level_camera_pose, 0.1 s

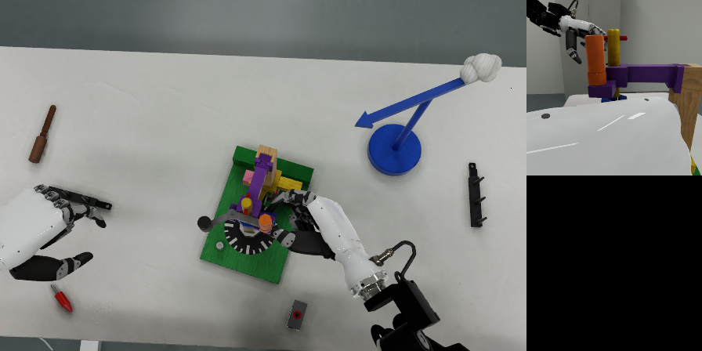R 3 768 172, -99 -1 14, 14 -1 99, 15, tips -42 134 182, -43 172 195, -48 131 147, -67 136 137, -87 143 129. L -228 730 134, 68 73 -1, 41 -37 83, 40, tips 17 105 196, 16 177 200, 28 130 154, 49 134 148, 71 139 144. Camera 956, 0 96 30, 100 0 0
R501692293401499514514499599015t500500500i500500500m500500500r500500500l500500500 L443683284568573499541463583040t500500500i500500500m500500500r500500500l500500500

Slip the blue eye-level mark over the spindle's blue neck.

R500692293401499515515499599000 L443683284568573499541463583047t500501500i500499500
